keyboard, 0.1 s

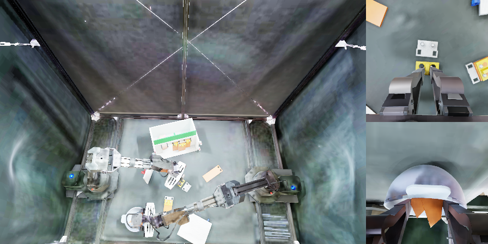R -203 1185 44, -70 72 1, 0 2 -100, 44. L 5 1192 237, 22 97 -11, -51 1 -86, 6. Camera 1242, 1 89 46, 100 -2 0

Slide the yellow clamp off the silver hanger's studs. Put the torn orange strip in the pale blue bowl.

R> a1 f2 x19 L> x6
